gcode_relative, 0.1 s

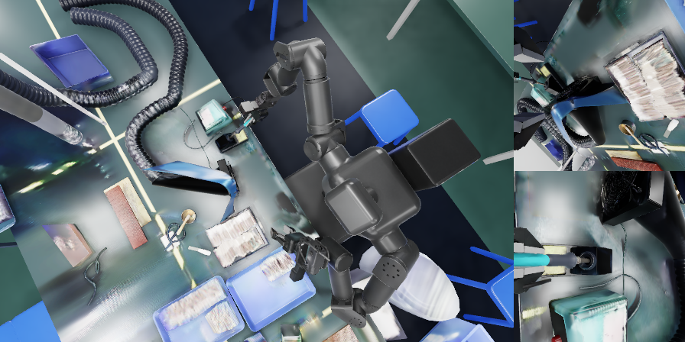R 123 -544 157, 55 -2 -83, -5 -100 0, 15. L 277 -48 311, 21 -68 -70, 78 -32 54, 58. Camera 341 -102 1505, -9 -16 -98, -85 52 0

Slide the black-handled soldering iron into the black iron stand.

T1 G91 G1 X2.1 Y0.0 Z-0.6 A0.0 B0.0 C0.0 S0.0
T2 G91 G1 X0.0 Y0.0 Z0.0 A0.0 B0.0 C0.0 S58.6
